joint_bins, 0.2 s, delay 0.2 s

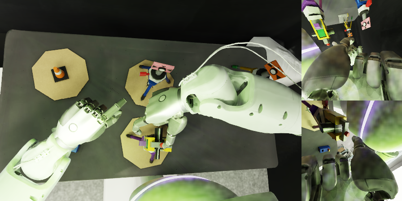R joints 116 -28 -18 98 -58 40 15, 304 48 296, -57 5 -82, -56 -76 34, 68, tips -59 -50 202, -58 -131 201, -29 -73 101, -9 -77 96, 11 -85 87. L joints 27 -81 48 120 -109 -37 16, 393 136 303, 45 -74 -50, 55 -21 81, 30, tips -45 77 196, -45 114 195, -23 80 98, -2 81 92, 15 86 84. Camera 324 163 857, 14 -20 -97, -11 -98 19

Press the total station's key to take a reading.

127 128 127 128 127 127 128 191 128 128 128 128 128 128 128 128 128 128 128 128 128 128 128 128 128 128 128 128 128 128 85 128 128 128 128 128 128 128 128 128 128 128 128 128 128 128
